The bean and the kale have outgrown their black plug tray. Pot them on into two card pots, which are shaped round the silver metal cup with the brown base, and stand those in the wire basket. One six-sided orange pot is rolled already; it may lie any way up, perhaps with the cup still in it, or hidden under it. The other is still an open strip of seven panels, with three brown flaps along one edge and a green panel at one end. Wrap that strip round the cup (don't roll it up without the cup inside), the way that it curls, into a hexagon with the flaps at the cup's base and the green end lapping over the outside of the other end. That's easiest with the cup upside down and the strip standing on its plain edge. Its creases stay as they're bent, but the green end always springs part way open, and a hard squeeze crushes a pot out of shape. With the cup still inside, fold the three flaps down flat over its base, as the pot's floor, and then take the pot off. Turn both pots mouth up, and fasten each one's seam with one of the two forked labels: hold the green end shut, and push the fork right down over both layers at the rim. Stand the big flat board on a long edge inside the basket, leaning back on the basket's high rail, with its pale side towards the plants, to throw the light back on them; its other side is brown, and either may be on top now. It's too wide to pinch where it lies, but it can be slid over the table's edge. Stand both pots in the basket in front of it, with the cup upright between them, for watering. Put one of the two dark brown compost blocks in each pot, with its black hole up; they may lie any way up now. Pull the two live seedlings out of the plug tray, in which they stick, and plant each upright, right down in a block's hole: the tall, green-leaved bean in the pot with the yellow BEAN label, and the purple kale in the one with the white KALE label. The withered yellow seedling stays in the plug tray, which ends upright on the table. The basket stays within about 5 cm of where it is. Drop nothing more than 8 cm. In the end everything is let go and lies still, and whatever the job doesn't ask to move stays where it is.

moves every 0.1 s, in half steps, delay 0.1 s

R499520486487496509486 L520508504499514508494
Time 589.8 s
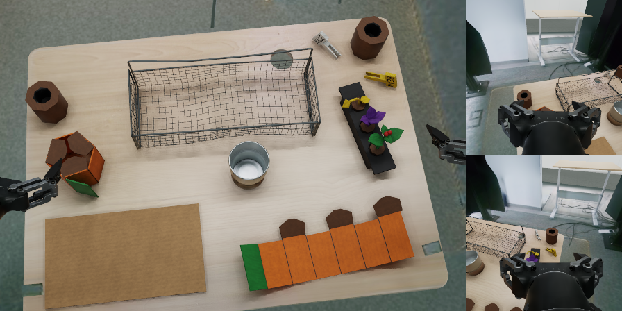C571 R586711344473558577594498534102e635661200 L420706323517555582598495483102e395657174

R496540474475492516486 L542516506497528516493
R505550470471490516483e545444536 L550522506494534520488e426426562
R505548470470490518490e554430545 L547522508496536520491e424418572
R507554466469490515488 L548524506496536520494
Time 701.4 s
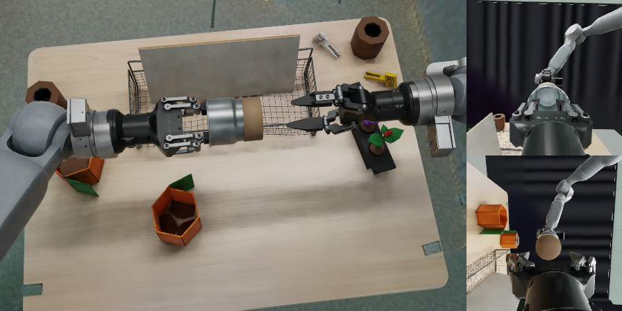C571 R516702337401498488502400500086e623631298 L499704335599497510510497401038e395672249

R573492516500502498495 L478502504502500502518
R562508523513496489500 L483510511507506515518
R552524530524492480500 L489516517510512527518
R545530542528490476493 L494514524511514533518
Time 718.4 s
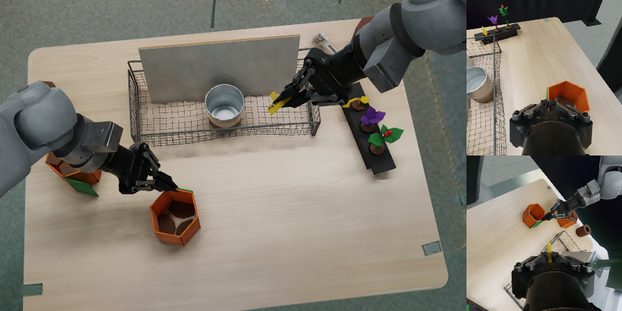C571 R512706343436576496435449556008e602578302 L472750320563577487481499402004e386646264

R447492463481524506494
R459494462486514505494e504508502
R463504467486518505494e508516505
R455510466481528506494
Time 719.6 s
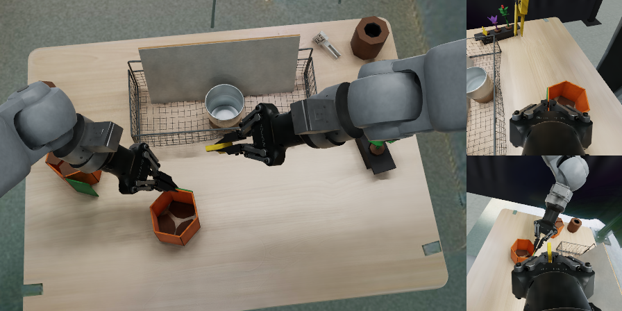C571 R488712328426567508486474596008e604592308 L472750320563577487481499402004e386646264

R468536469477530508494
R467538469477530508494
R466540471477528508494
R466540473477528508494e495574512
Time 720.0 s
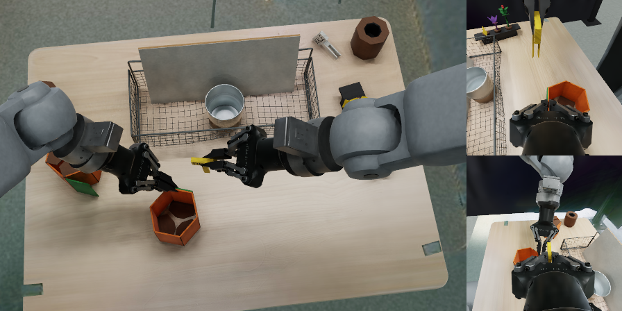C571 R481720323425564516513491599008e602605311 L472750320563577487481499402004e386646264

R467540485488516505494e487564511
R470538493496504502494
R476532504
R482526502
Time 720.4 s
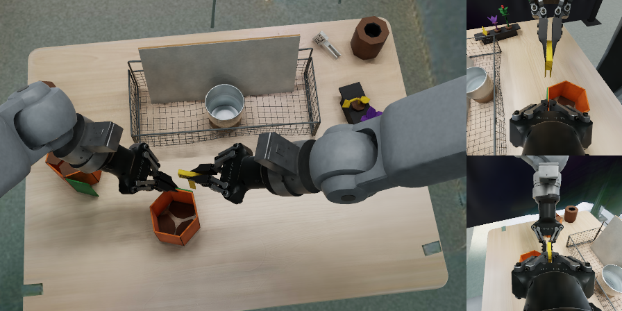C571 R476728321425564518523499597008e599616314 L472750320563577487481499402004e386646264

R486520501
R488516501
R490510501
R494510501
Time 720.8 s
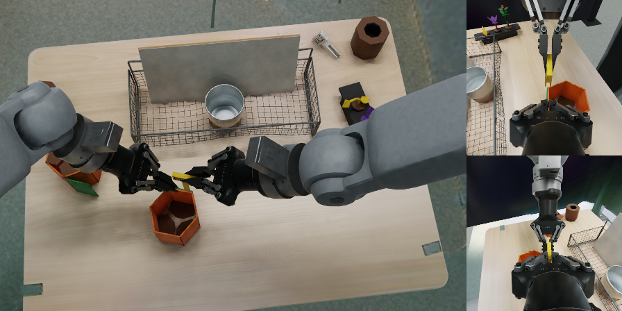C571 R473732321425564518523499597008e596619315 L472750320563577487481499402004e386646264

R496512500
R498514498e504518498
R500514498e504518498
R500510500
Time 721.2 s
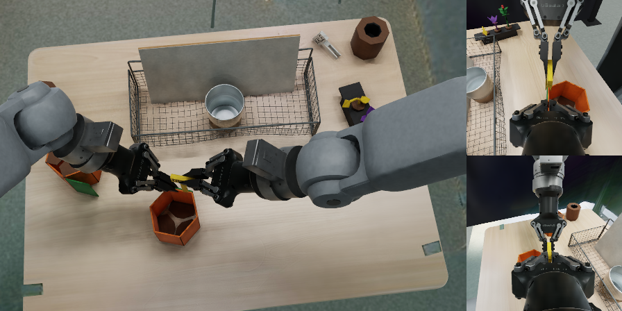C571 R472734321425564518522498597008e595621315 L472750320563577487481499402004e386646264

hold
hold
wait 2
R500504500
R502508498
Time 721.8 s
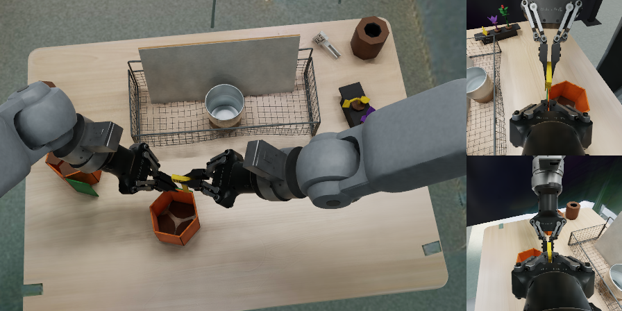C571 R473735321425564518523499597008e595623315 L472750320563577487481499402004e386646264

R502512498
R502514498
R502516500
R502518498
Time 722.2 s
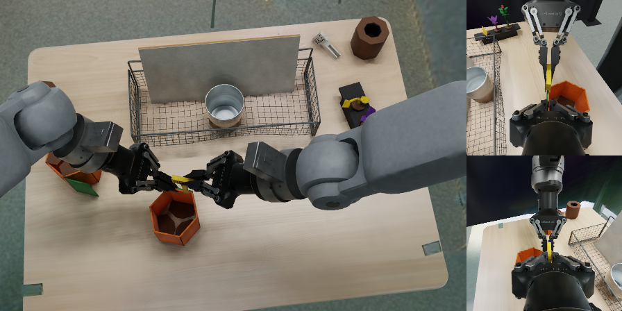C571 R472736321425563518523499597008e595624315 L472750320563577487481499402004e386646264

R502514498
R502514498
R500516500
R502514498
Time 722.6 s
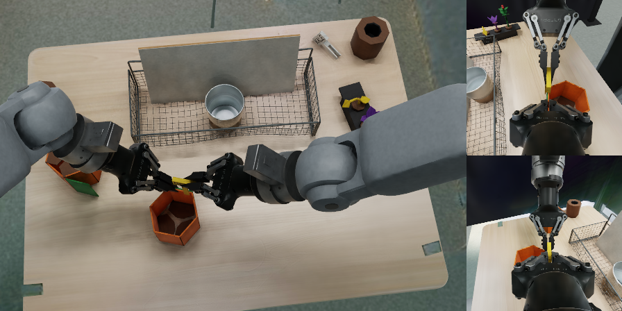C571 R472739321425563518523499597008e594626315 L472750320563577487481499402004e386646264

R502514498
R502516500
R502514500
R502514498
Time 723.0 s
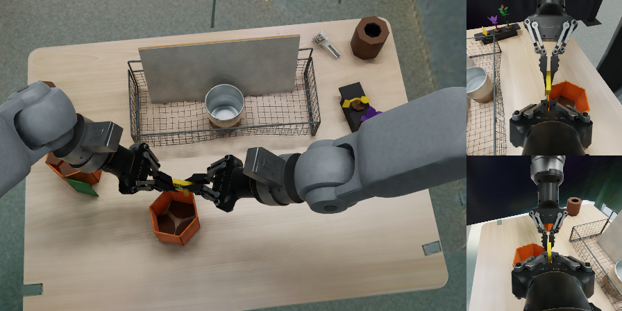C571 R472742321425563518523499597008e594628315 L472750320563577487481499402004e386646264

R502514498
R502514498e504514496
R502510500e506514497
R504510500
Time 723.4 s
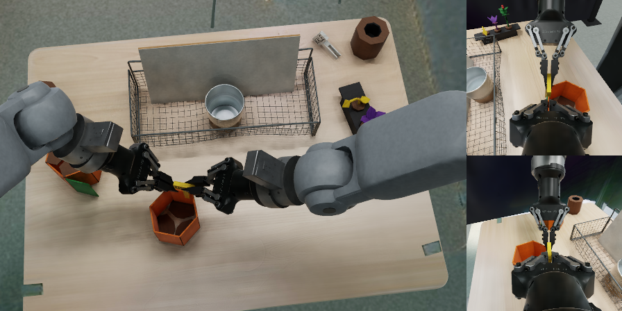C571 R472744321425563518522499597008e593629315 L472750320563577487481499402004e386646264

R504510500
R504510500
R504510500
R506510499
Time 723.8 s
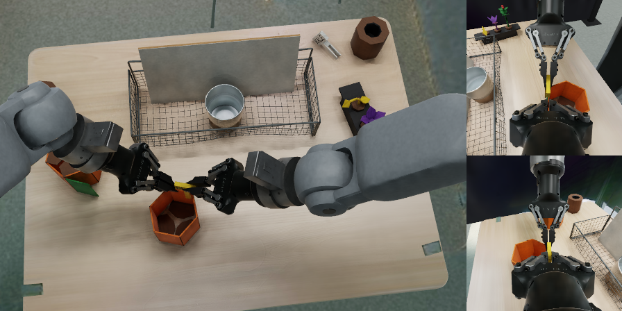C571 R473745321425563518523499597008e594631315 L472750320563577487481499402004e386646264

R506510499
R500500500
R500500500500500500494
hold
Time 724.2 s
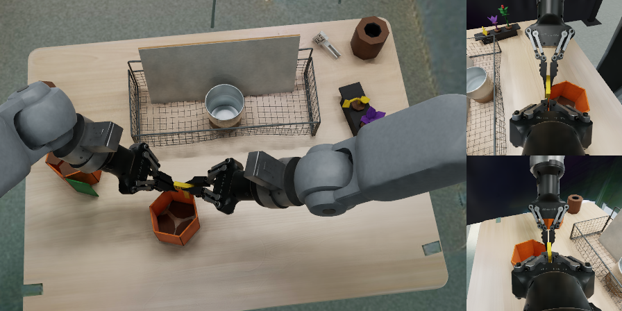C571 R472745321424563518523499597008e594631315 L472750320563577487481499402004e386646264

hold
hold
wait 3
R502502500500500500520
R502502500500500500520
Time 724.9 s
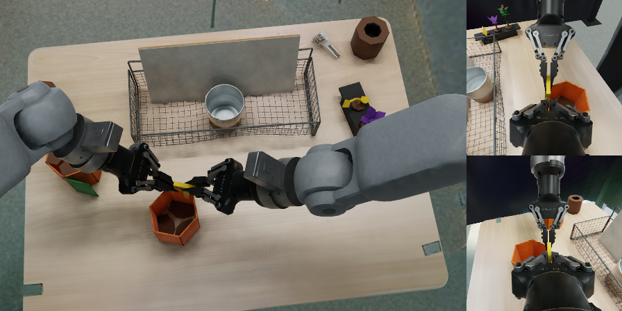C571 R472745321424563518522499597008e594631315 L472750320563577487481499402004e386646264

R500500500500500500517
R500500500500500500505
hold
hold
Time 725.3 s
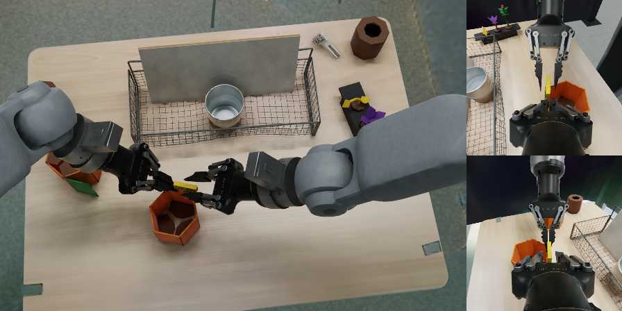C571 R473746321424563518522499597026e594631314 L472750320563577487481499402004e386646264

hold
R518476496
R537452493
R547438492
R527460494
R524474498514494501500e533486487
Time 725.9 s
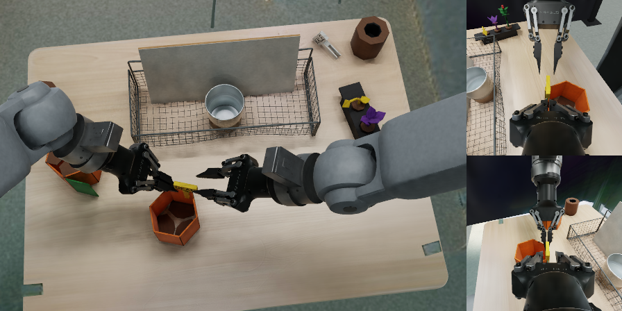C571 R479739321424563519523498597026e600625313 L472750320563577487481499402004e386646264

R532476501526488500500e536488483
R538480503528490500500 L503470508500496498497
R532482505526490502500 L506442519502490496497
R526488502522492502500 L512432523503490494497
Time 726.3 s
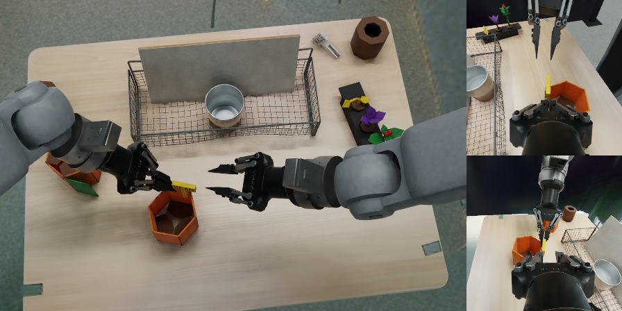C571 R485733321422558524516482597026e607622310 L471747321563577488484498401004e385645263

R528488506522492500500 L521436532505484490497
R528486504526490500500 L525440542505476488497
R524488506522492502500 L521450538505478488497
R526490504522492502500e527500484 L521452538505478488497
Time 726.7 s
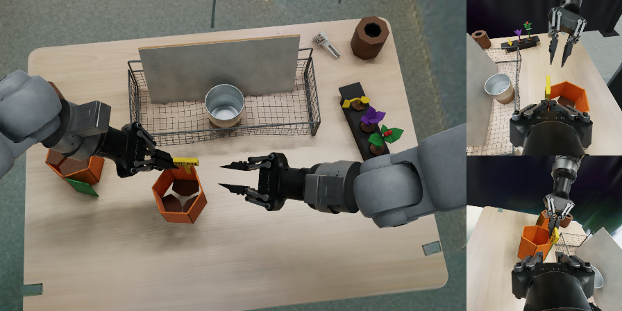C571 R490731323420553528509465593026e611620308 L473736328568573500498502400005e382641259

R529484509528490500500e532500481 L516450546503474488497
R528492506520494500500 L513458539503480490497
R528490504522492500500 L511460541503476492497e494510481
R533484509532488503500 L510456549501468492497e492510477
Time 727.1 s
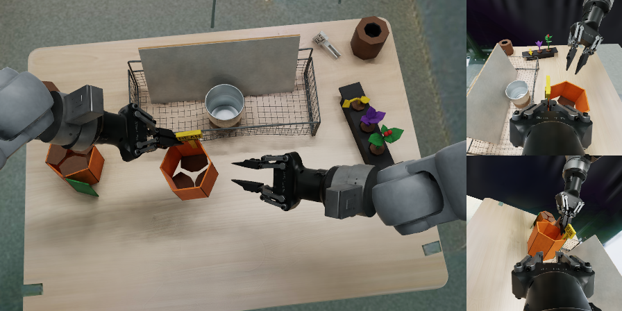C571 R495728324418548531503449586026e616620305 L475728336572569513515504401005e380641256

R541484510534488501500 L507450557503464490497
R543486512534488501500 L503454558503464490497
R541482514534488501500 L494466552499464494497
R543486514534488501500e534502473 L492468549496464496497
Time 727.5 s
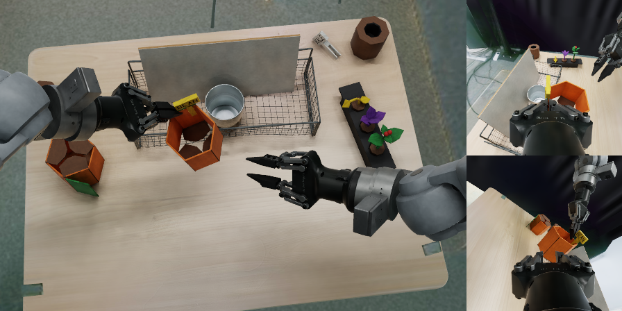C571 R502724325414538533496430571026e620619301 L475721348569565533541503409005e379642252

R541484514536488501500e535504471 L486474545496464498497
R543486516536488501500 L482480543496464500497
R541486514534488501500 L479488538494464501497
R543488516534488501500 L477490536492464501497
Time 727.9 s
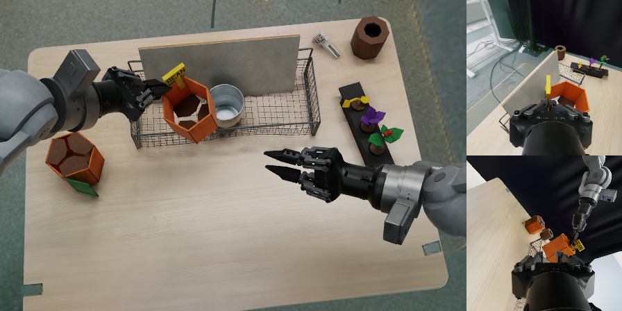C571 R508720326410529533492415553026e625619297 L471718356559566546562500421005e379643251

R543486516536488501500 L475500530490466503497
R543486516536488499500e522504476 L472508526489466507497
R543486514534488499500e522504476 L470520520487468509497
R541484518534490501500 L473524514487472509497e510498527
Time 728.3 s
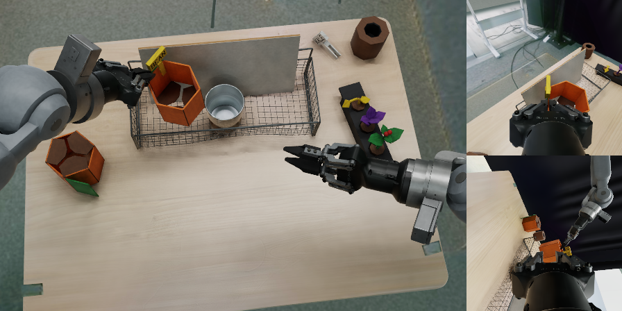C571 R517716328406520529488404525026e629619293 L462720363540573556582498443005e380645253

R525490512522494502500 L483516509492482505497e504482524
R517498508512496501500 L492518505498492504497
R514496503512496501500 L498524504
R516496505512498499500 L500528500498498500497
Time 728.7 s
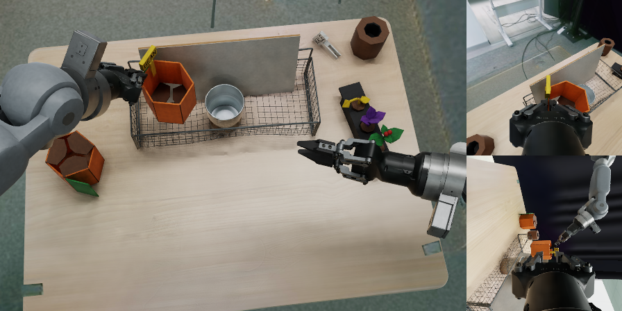C571 R521714329405514527488401512026e631620292 L459723365531577556588499453005e382645256

R512498503508498499500 L498522502e501480516
R508496503506498501500 L502516504e500474520
R507494507508498501500 L498512504
R508496505508498501500 L500512504500498500497
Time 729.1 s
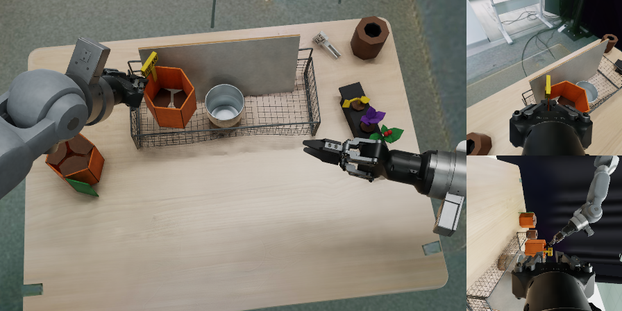C571 R523713330404513526488401505026e631620291 L459728365530577556588499453005e382643258

R508496505506498501500 L504512502
R506498503506498501500 L504514500498498498497e503482516
R504498502 L502508500e501474516
L499498506
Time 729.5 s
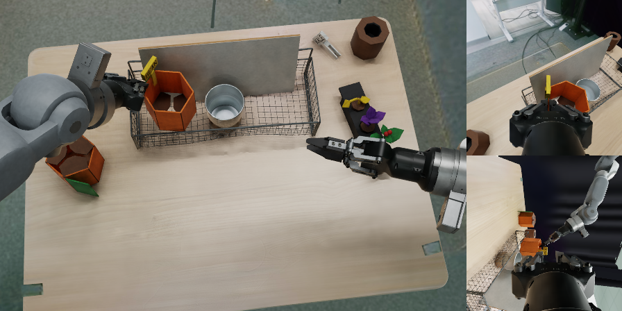C571 R525713330404511525488401500026e631620291 L458732365530578555589498455005e382641260

L504496504
L504498502
L506496503
L506496503
L504496500
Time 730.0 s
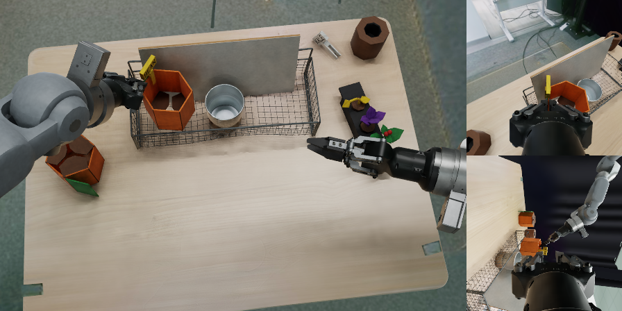C571 R525713330404511525488401499026e631620291 L458732365529578555589499455005e382640261

hold
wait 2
L502524500
L502548500498498500497
L498546496
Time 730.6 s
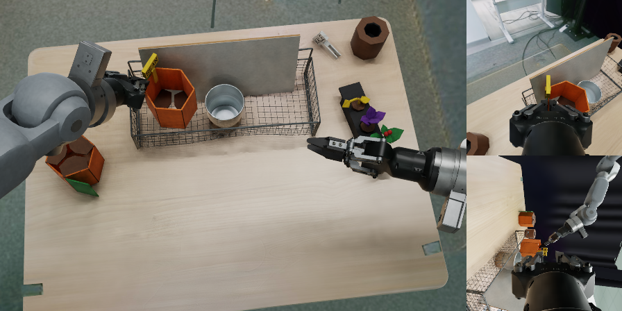C571 R525713330404511525488401499026e631620291 L459732366530577556589498455005e383640261

L494538499
L496532504e507498515
L496538498e509498515
L496530500
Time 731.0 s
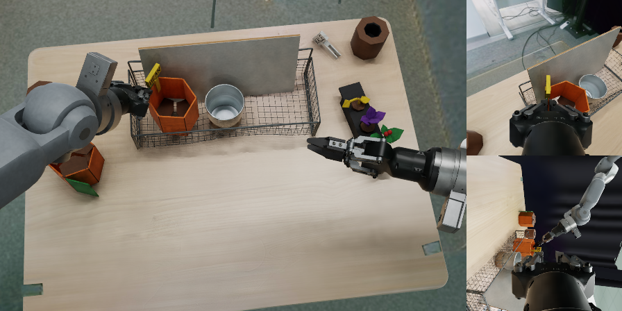C571 R525713330404511525488401499026e631620291 L459741365530578555590497456005e385642264

L496522502
L498520498
L496518498
L498518498
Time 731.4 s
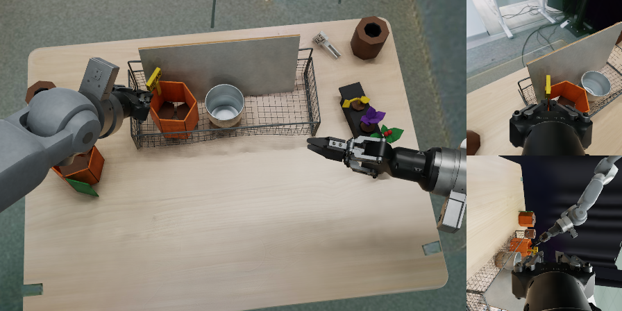C571 R525713330404511525488401499026e631620291 L459745366529578555590497456005e386643265

L498520500e505496510
L498520498e505494512
L496510500500500502521
L496504500500500502521
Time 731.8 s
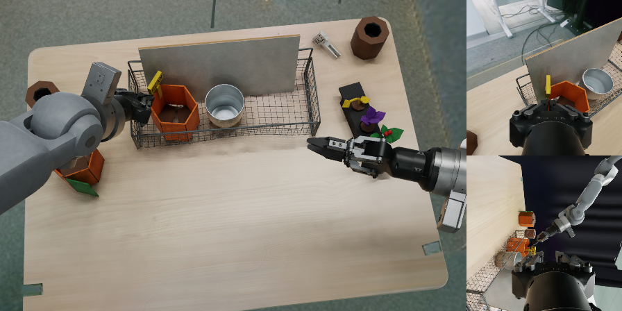C571 R525713330404511525488401499026e631620291 L459748365529578555590498456005e387643266

L498502500500500500517
L498502500500500500505
L498504500
L498504498
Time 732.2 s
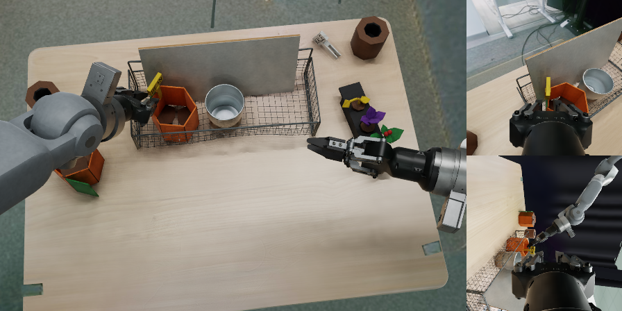C571 R525713330404511525488401499026e631620291 L459748366529578555590498456024e387643266

hold
hold
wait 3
L491458487
L484414473
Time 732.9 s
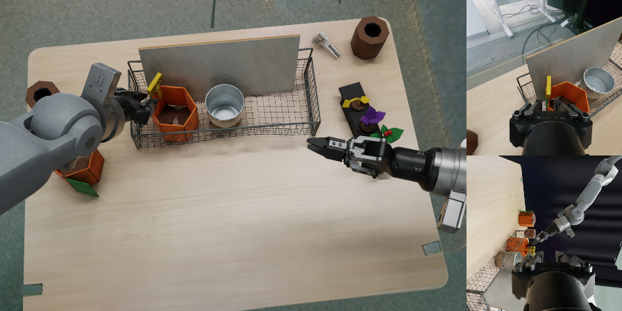C571 R525713330404511525488401499026e631620291 L459749365529578555590498456024e387643266

L483416468500508504495
L491444465497520506495
L485478461493528511500
L473494466493530515500
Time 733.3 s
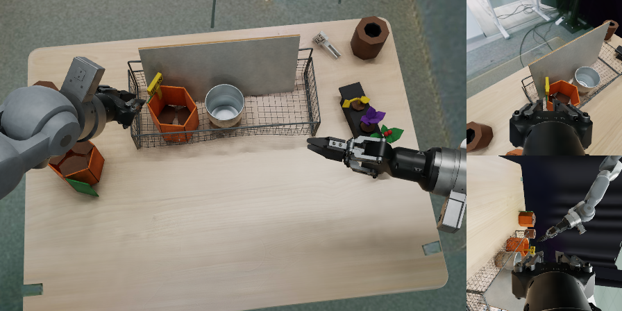C571 R525713330404511525488401499026e631620291 L454735358530580551585501448020e380634260

L475500466493532515500
L469502467492532517500e497456508
L467502469492532517500e499454512
L468502469492532517500
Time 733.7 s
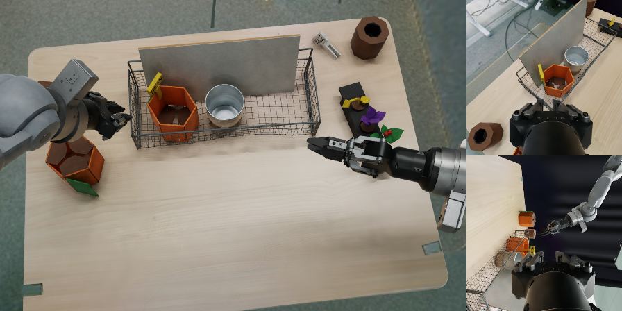C571 R525713330404511525488401499026e631620291 L449735351532587539570507429020e379627259

L471504467493532515500
L471502467493532515500
L470502469494532518500
L472502470494532518500e507462517
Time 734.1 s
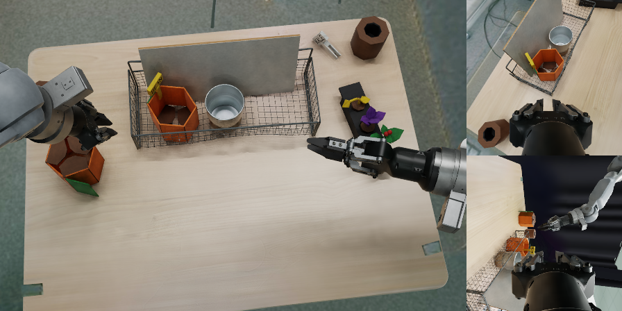C571 R525713330404511525488401499026e631620291 L443736344529592527550510414020e379621261

L475502466493532515500e509462517
L471502467493532515500
L471502467492532517500
L473502468492532517500
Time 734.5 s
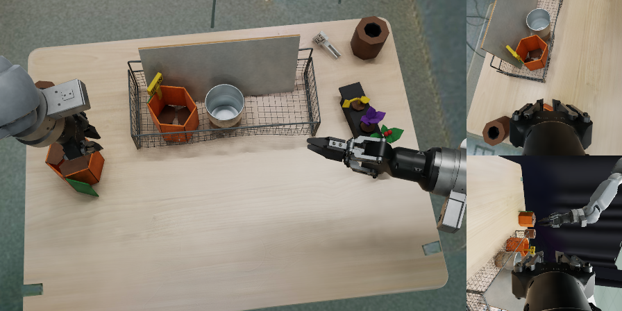C571 R525713330404511525488401499026e631620291 L437737337523596516527510404020e381615263

L475500468493532515500
L475502464493532515500
L477502468493530515500
L482502472493526511500
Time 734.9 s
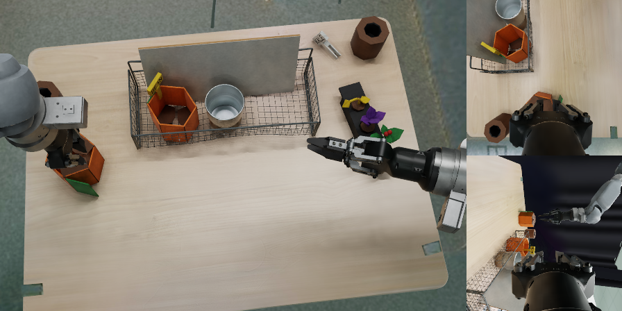C571 R525713330404511525488401499026e631620291 L431737331515599508506507400020e382611265

L486500479495522510500
L493500487497512506500
L497500490498510504500
L493500487497510506500
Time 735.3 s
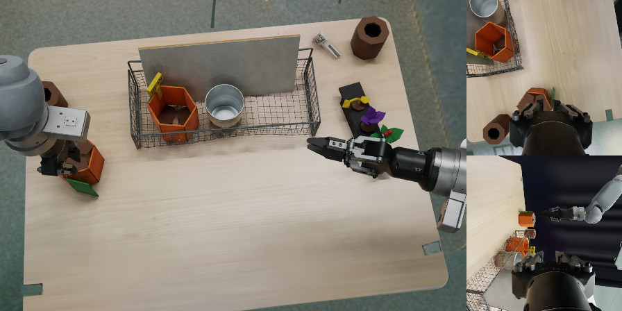C571 R525713330404511525488401499026e631620291 L428738327508600503490504401020e383609267

L491500487497510506500
L493498487497512506500
L493498487497512506500
L495500490498510504500
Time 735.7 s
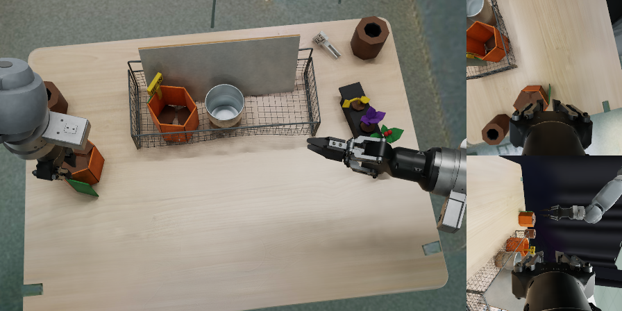C571 R525713330404511525488401499026e631620291 L426738325504600501483501402020e384608268

L499500494498506502500
hold
hold
hold
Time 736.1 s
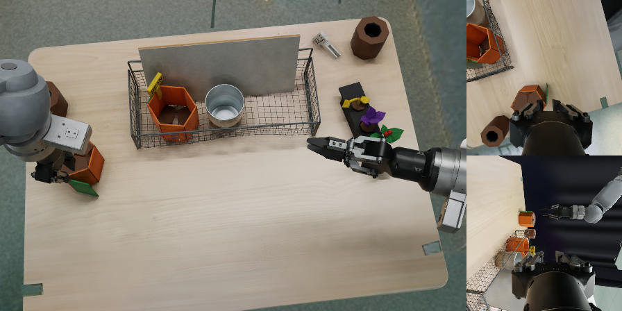C571 R525713330404511525488401499026e631620291 L426738323503600499479500402020e384607268

hold
L510524499
L516544497
L512542495
L504532500
L502530504
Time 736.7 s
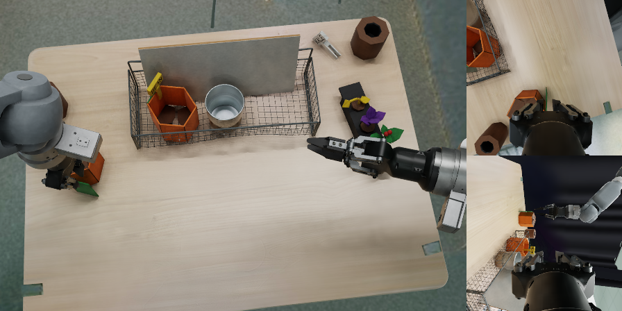C571 R525713330404511525488401499026e631620291 L428745323503600499478500402020e386610272

L500530500
L500524502
L500518502
L500512502
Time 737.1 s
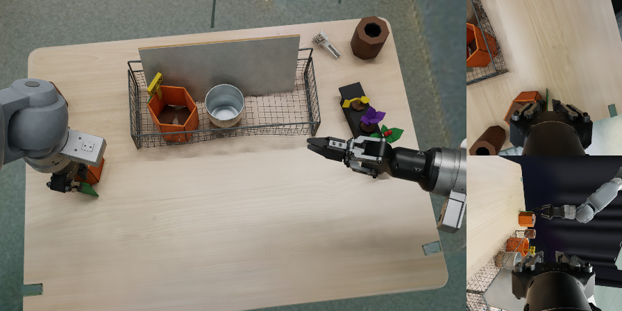C571 R525713330404511525488401499026e631620291 L428750323502600499479500402020e387613274

L502512502
L502514502
L502516500
L500514502
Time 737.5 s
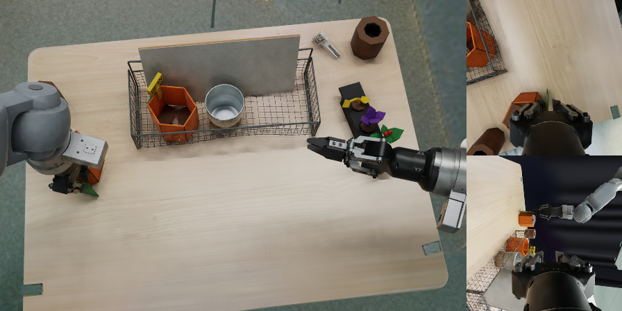C571 R525713330404511525488401499026e631620291 L428753323502600499479500402020e388614275

L500506502500498500481
L500502502500498500481e495508494
L502500502500500500489e495508494
hold
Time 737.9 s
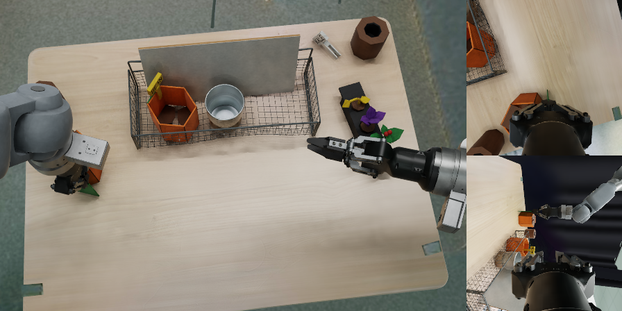C571 R525713330404511525488401499026e631620291 L429754323503600499479500402002e388616275

hold
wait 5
L498476500
L498452500
L508432503500498498499
